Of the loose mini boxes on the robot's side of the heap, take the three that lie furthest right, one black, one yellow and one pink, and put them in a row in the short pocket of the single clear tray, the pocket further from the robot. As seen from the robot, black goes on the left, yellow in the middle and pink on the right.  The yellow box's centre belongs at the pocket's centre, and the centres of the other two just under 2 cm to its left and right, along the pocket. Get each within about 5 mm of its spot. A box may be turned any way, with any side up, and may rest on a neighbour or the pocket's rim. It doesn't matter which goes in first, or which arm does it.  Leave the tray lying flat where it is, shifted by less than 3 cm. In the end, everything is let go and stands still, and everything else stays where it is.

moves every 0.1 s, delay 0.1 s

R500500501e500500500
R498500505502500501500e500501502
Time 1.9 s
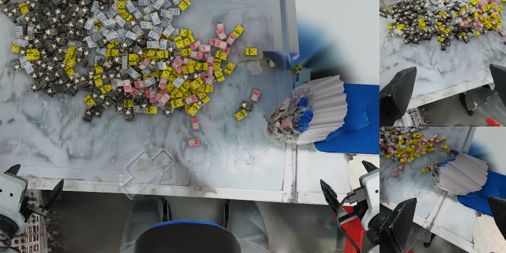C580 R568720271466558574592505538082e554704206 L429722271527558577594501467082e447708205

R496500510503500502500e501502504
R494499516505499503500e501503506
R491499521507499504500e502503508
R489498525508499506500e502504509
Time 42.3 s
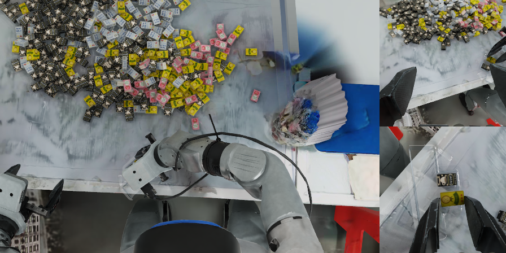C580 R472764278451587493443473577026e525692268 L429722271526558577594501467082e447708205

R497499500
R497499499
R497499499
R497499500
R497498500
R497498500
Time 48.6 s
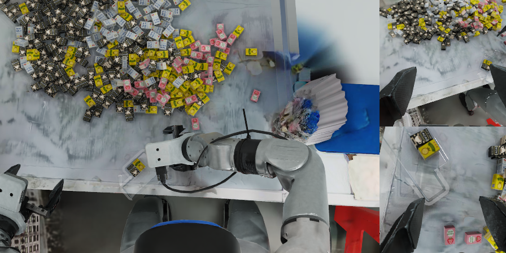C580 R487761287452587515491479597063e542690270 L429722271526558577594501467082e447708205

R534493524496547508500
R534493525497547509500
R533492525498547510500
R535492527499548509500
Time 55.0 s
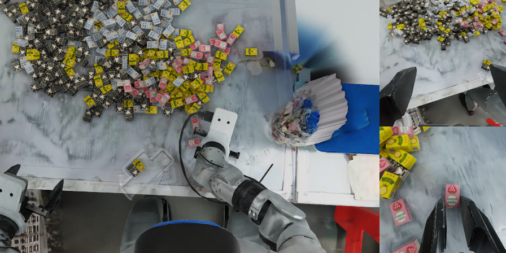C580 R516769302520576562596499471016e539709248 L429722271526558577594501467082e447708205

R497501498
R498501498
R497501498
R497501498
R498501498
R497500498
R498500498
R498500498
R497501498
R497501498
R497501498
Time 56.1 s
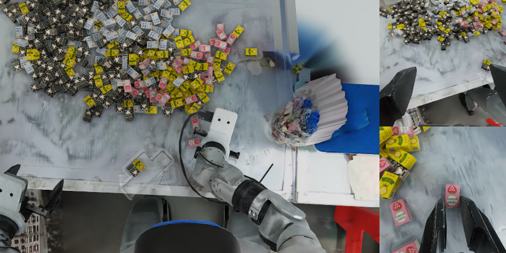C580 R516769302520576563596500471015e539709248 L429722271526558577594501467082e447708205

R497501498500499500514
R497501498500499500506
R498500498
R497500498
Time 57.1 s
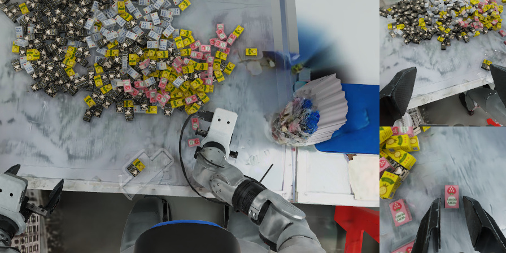C580 R516769302520575563596499471026e539709248 L429722271526558577594501467082e447708205

R497498497
R497496496
R497495495
R495491494499497501500
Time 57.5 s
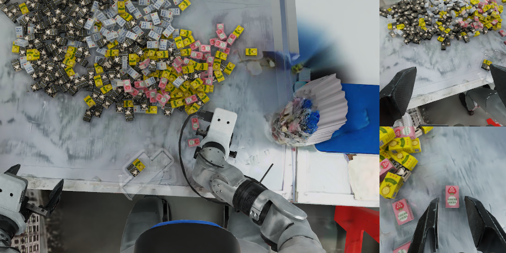C580 R516767302520575563596500471028e540709248 L429722271526558577594501467082e447708205

R495489493499496501500
R495488493497488502518
R494490492494481502518
R495493494491470502510
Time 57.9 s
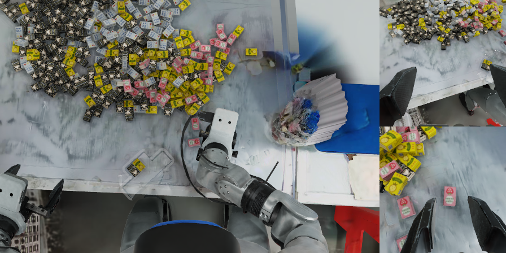C580 R517764301515576563598499478040e545707248 L429722271526558577594501467082e447708205

R492496496489462503500
R491498496487457502500
R494501494486456500500
R495502492486456498500
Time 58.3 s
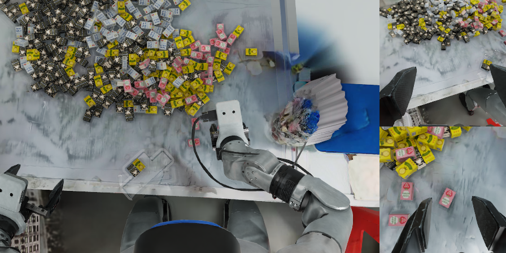C580 R517761302492581558599498516045e556701253 L429722271526558577594501467082e447708205

R500502494487457496500
R506503496489457493500
R510504497490458491500
R511504498492462491500
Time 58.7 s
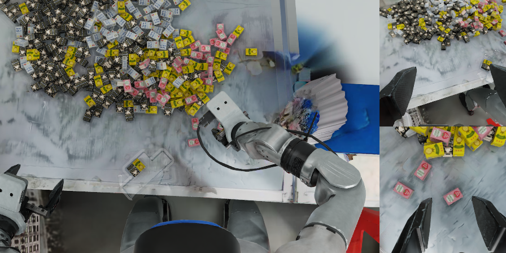C580 R515760301469588535576500565045e558691262 L429722271526558577594501467082e447708205

R512503499494466490500
R508502500496475493500
R507501501498483495500
R505500502499493498500
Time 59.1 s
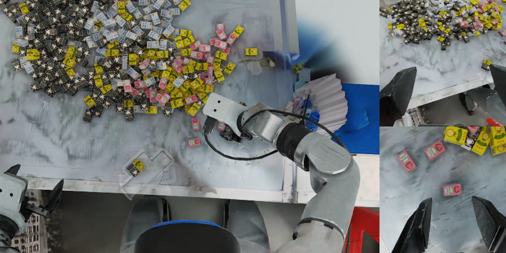C580 R518761299468594513539501592045e554686268 L429722271526558577594501467082e447708205

R503498504
R501498505
R500497505
R501497505
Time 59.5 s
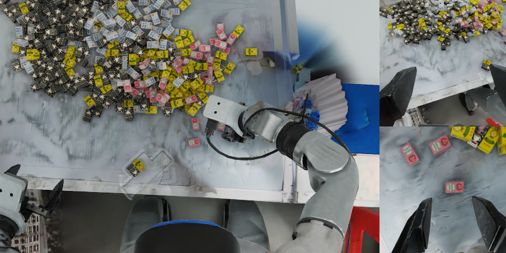C580 R518762299468594510535502594045e553686269 L429722271526558577594501467082e447708205

R501497505
R502498506
R502498506
R502497506
R501497505
R501497505
R502497505
R502498506
R502500506
R500502507502500500500
R497507507502499501500
R497512507501498501500
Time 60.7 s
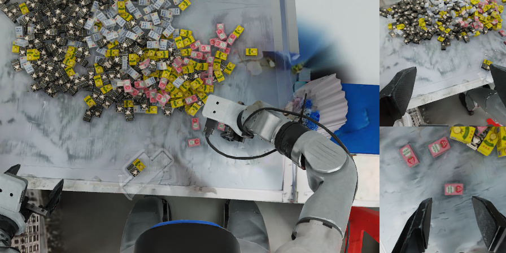C580 R518762299467594510533501594045e552687269 L429722271526558577594501467082e447708205

R498514507
R502514508501499499500
R503511506
R505508505
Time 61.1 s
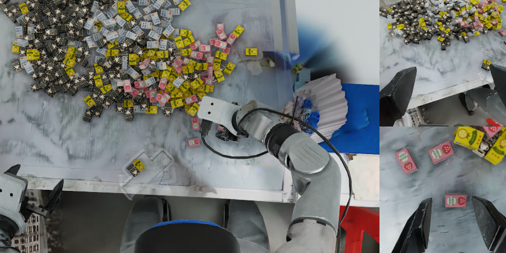C580 R515766300466594509530502595045e547690269 L429722271526558577594501467082e447708205

R506505504
R504503502
R503502502
R504501502
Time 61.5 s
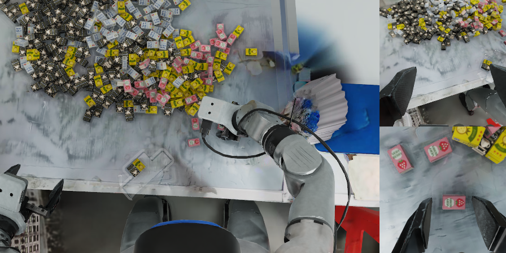C580 R515769301466594510530501595045e545692268 L429722271526558577594501467082e447708205

R504501502
R503500501
R504500502
R504500502
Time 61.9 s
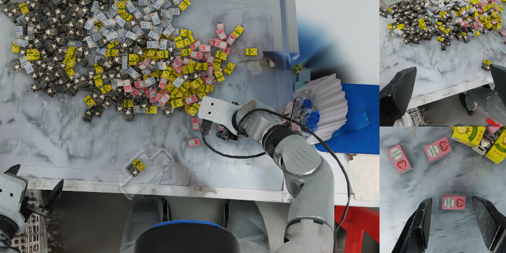C580 R516769301466594510530501595045e545692268 L429722271526558577594501467082e447708205

R505500502
R503500502
R503500502
R504501502
R503500502
R503500502
R502500501
R503500502501501500472
R503500502501501500472
R504500502501502500483
R504500502500502500492
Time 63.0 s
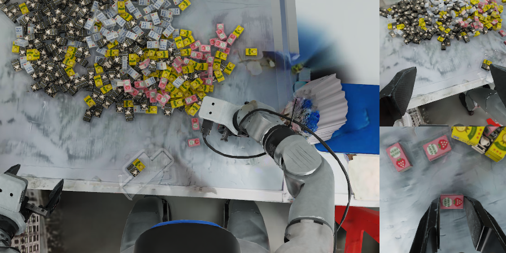C580 R516769301466594510530501595026e545692268 L429722271526558577594501467082e447708205

R503499501500501500492
R503497502500501500492
R502491501
R502486501
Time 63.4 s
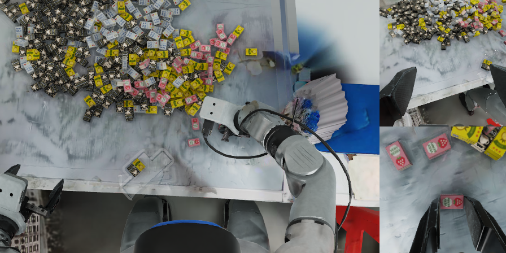C580 R516769301466593510530501595026e545692268 L429722271526558577594501467082e447708205

R491480498502495499490
R480477494503489500490
R464480485505478499490
R455485481508471499490
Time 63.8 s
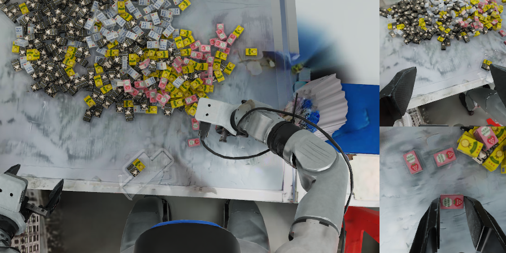C580 R513762299466594509520498598026e548687270 L429722271526558577594501467082e447708205

R446492476510464499490
R443496476511462500490
R439498475511460502490
R440500476511460504490
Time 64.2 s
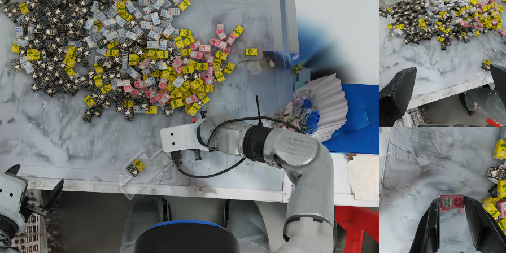C580 R494760289463593503477488597026e541686272 L429722271526558577594501467082e447708205

R449502481510465504490
R456503485509470504490
R472505494507480503490
R481506498505487502490
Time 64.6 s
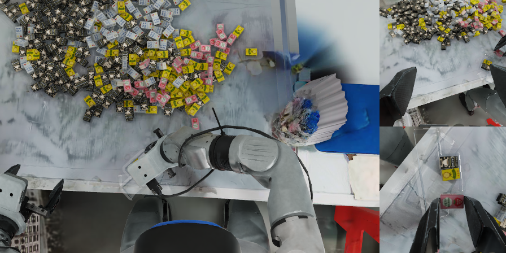C580 R476761279458591495440477577026e529688271 L429722271526558577594501467082e447708205

R492507502502494501490
R498507503
R499505502
R500504503
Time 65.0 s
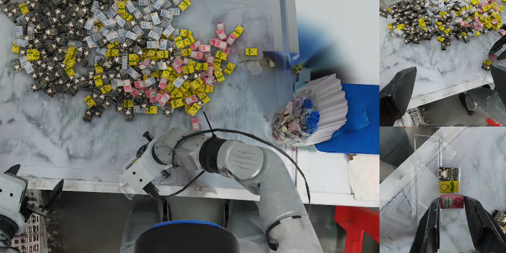C580 R473763279458590494434474570026e524690269 L429722271526558577594501467082e447708205

R499502502
hold
hold
hold
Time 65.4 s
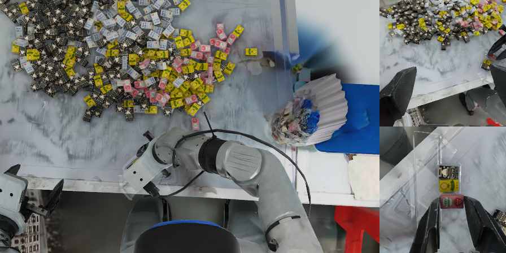C580 R473764280458590494434474570026e524691268 L429722271526558577594501467082e447708205

R500501501
R501501502
R501503501
R501504501501501501490
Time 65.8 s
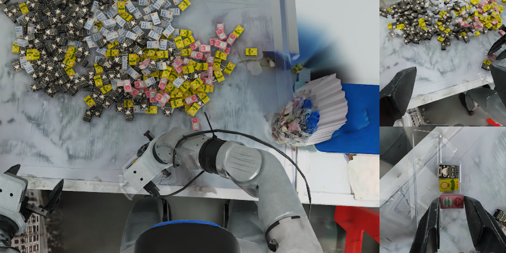C580 R473764280458590494434474570026e524691268 L429722271526558577594501467082e447708205

R500505501
R500505502
R501506503
R500506502
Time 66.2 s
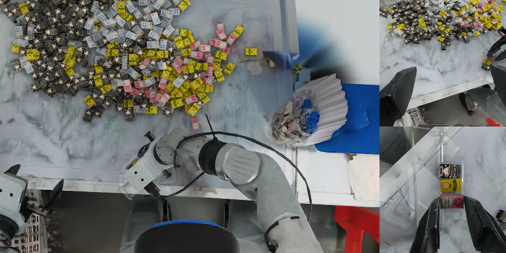C580 R473766280457590495435473571026e523692267 L429722271526558577594501467082e447708205

R500504501
R501503501
R501502501
R501502501
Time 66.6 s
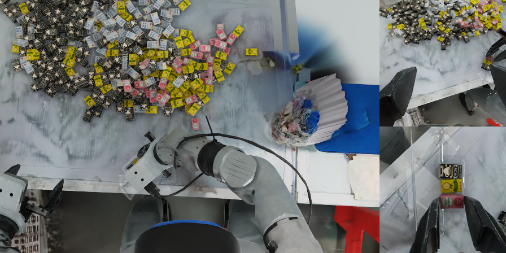C580 R473767280456590495435472570026e522693265 L429722271526558577594501467082e447708205

hold
hold
hold
hold
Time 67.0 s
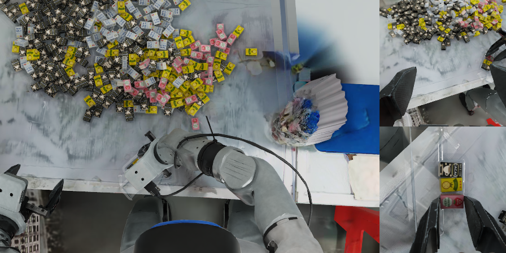C580 R473767280457590495435472571026e522694265 L429722271526558577594501467082e447708205

R501500500500500499514
R501500500499500499506
hold
hold
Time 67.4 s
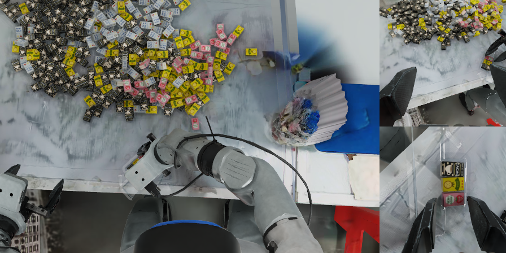C580 R474768280458590495434473571033e522694265 L429722271526558577594501467082e447708205

hold
hold
hold
R499498500500501501506
R499497500500501501506
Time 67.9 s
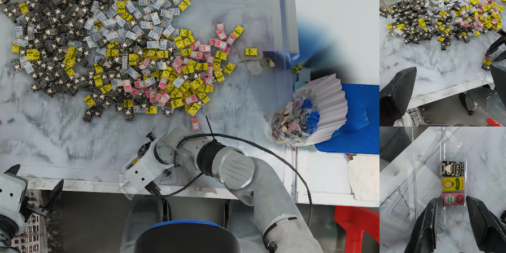C580 R474768280458591494434474571032e522694265 L429722271526558577594501467082e447708205

R499496500
R499496501
R499494500
R500492502
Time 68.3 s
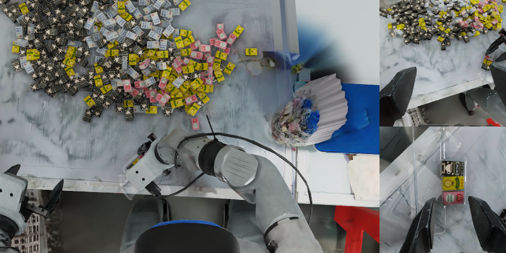C580 R474767280458590495435474571037e523693266 L429722271526558577594501467082e447708205

R504487501500503500500
R507483500499506501500
R518480499496516501500
R523479496494524502500
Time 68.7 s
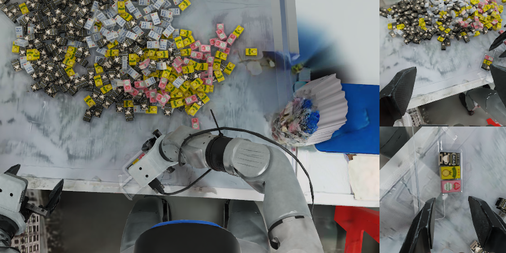C580 R477764282458591497437474573037e527690270 L429722271526558577594501467082e447708205

R535479497492535503500
R539479497491542505500
R543480496490546507500
R542480497491547508500
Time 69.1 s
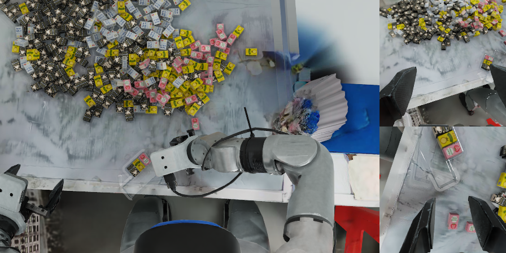C580 R490758282458590507470479593037e543686272 L429722271526558577594501467082e447708205

R535479497493542509500
R534481501495538508500
R521484502498527508500
R513487503499519506500
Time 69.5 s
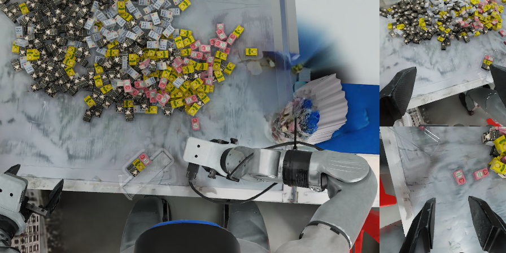C580 R507753282459589522528490595037e561685264 L429722271526558577594501467082e447708205

R501490502501509505500
R499493502501504503500
R497495501
R499496501
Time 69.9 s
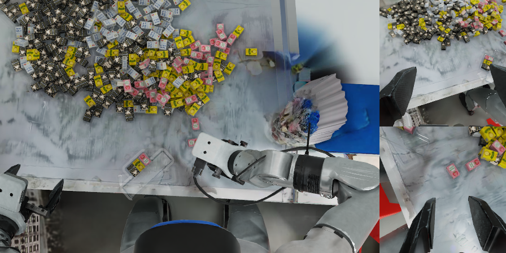C580 R509751282459587526540492591037e564685261 L429722271526558577594501467082e447708205

R499496501
R499496501
R498497501
R498497501
R498497501
R499497501
R498497501
R499497500
R499498500
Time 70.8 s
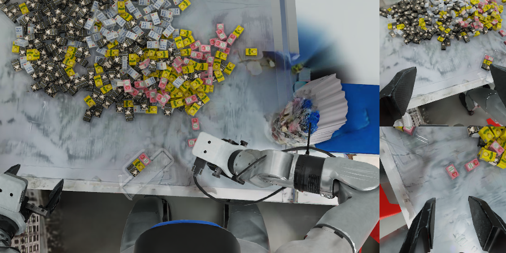C580 R509751282459587526540492591037e565685261 L429722271526558577594501467082e447708205

R499498500
R499498500
R499498500
R499498500
R499498500
R499498500
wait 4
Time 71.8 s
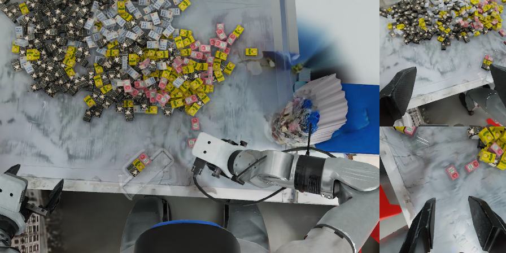C580 R509750282458587527540492591037e565685261 L429722271526558577594501467082e447708205

hold
hold
hold
hold
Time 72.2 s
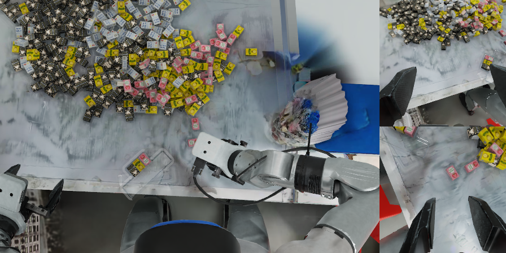C580 R509750282458587527540492591037e565685261 L429722271526558577594501467082e447708205

hold
hold
hold
hold
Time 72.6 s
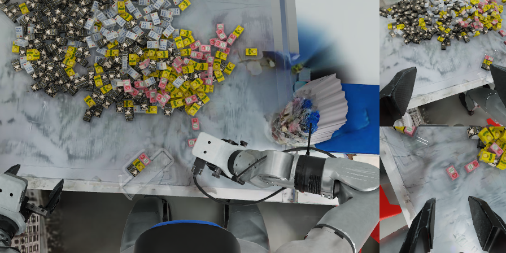C580 R509750282458587527541492591037e565685261 L429722271526558577594501467082e447708205

hold
hold
hold
hold
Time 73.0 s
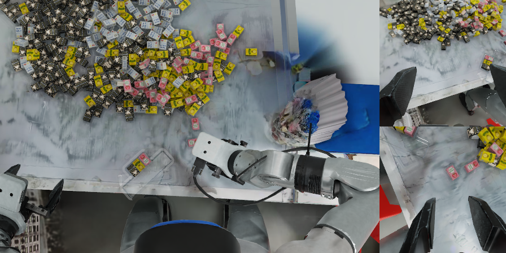C580 R509750282458587527541492591037e565685261 L429722271526558577594501467082e447708205

done
